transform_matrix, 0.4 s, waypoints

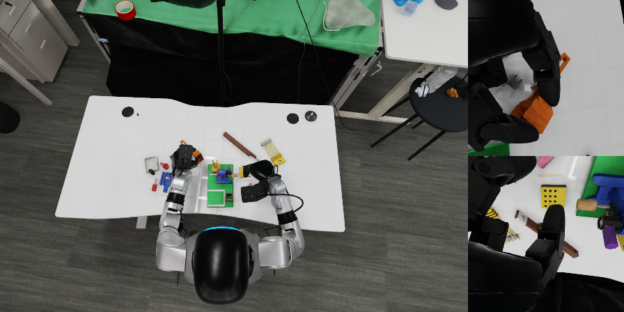R 268 -98 102, -9 26 -96, 82 57 7, 41, tips 3 60 135, 0 110 130, -42 45 65. L 393 120 86, 46 -69 -56, -73 -65 21, 27, tips 14 -67 126, 13 -102 132, -36 -43 61. Camera -3 -33 1091, 36 0 -93, -2 -100 0
right matrix: -0.566 0.819 -0.092 0.268 0.781 0.568 0.259 -0.098 0.264 0.075 -0.962 0.102; gripper: 0.041; thumb: 0.003 0.060 0.135; index: 0.000 0.110 0.130; middle: -0.042 0.045 0.065
left matrix: 0.508 -0.729 0.458 0.393 -0.311 -0.651 -0.692 0.120 0.803 0.209 -0.558 0.086; gripper: 0.027; thumb: 0.014 -0.067 0.126; index: 0.013 -0.102 0.132; middle: -0.036 -0.043 0.061

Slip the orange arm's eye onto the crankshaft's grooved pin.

right matrix: -0.565 0.820 -0.091 0.268 0.782 0.568 0.259 -0.099 0.264 0.075 -0.962 0.102; gripper: 0.047
left matrix: 0.503 -0.749 0.430 0.381 -0.381 -0.639 -0.668 0.123 0.775 0.172 -0.608 0.087; gripper: 0.000
